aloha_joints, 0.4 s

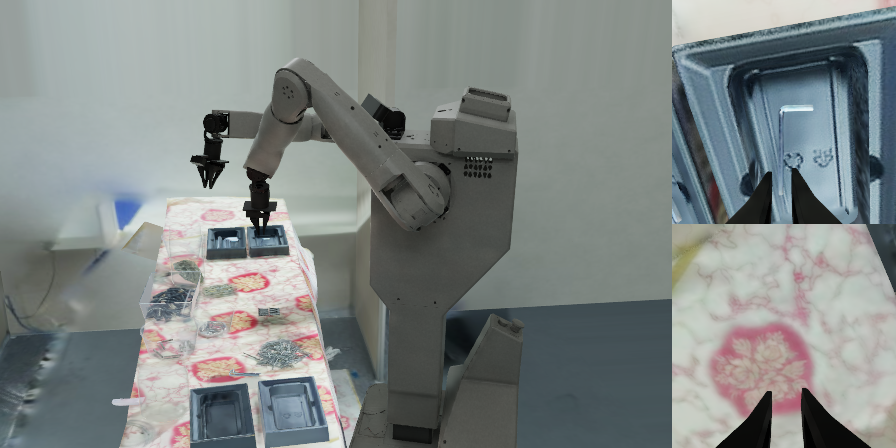R joints -96 -43 90 68 -13 -33 83, 752 -253 127, 12 19 -97, 98 -15 9, 18. L joints -42 180 35 -103 115 34 23, 510 -72 45, 2 -10 -99, -98 -20 0, 12. Torso joints -518. Base. Head 22 56. Camera -176 2013 866, 20 -92 -34, -98 -21 0
[-0.725, 3.149, 0.608, -1.790, 2.000, 0.600, 0.407, 0.13, -1.669, -0.759, 1.573, 1.193, -0.222, -0.577, 1.451, 0.20, -0.518, 0.000, 0.000, 0.000, 0.380, 0.983]

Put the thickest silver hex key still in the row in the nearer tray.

[-0.622, 3.073, 0.599, -1.865, 2.023, 0.629, 0.424, 0.21, -1.669, -0.759, 1.573, 1.193, -0.222, -0.577, 1.451, 0.20, -0.518, 0.000, 0.000, 0.000, 0.380, 0.984]
